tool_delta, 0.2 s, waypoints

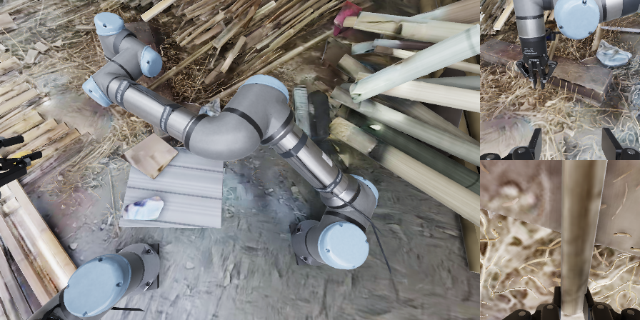R -409 708 505, -22 96 -14, 63 3 -77, 23. L -496 481 197, 42 60 68, 78 14 -61, 60. Camera 765, 6 94 34, 100 -7 0

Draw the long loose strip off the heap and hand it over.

R499499493500500500525 L500500500500501499501
